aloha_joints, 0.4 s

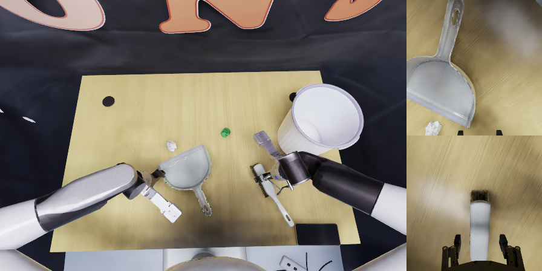R joints 117 60 -139 -117 134 44 -38, 347 -241 94, 12 4 -99, 38 -92 1, 62. L joints -94 60 107 -124 3 23 -67, 327 171 130, 13 -11 -98, -72 67 -17, 53. Camera 187 4 982, 35 -1 -94, -3 -100 0
[-1.637, 1.047, 1.867, -2.172, 0.060, 0.395, -1.170, 0.76, 2.046, 1.043, -2.421, -2.037, 2.338, 0.770, -0.667, 0.89]

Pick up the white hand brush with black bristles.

[-1.637, 1.047, 1.867, -2.172, 0.060, 0.395, -1.170, 0.76, 1.936, 1.057, -2.357, -2.011, 2.295, 0.762, -0.664, 0.90]
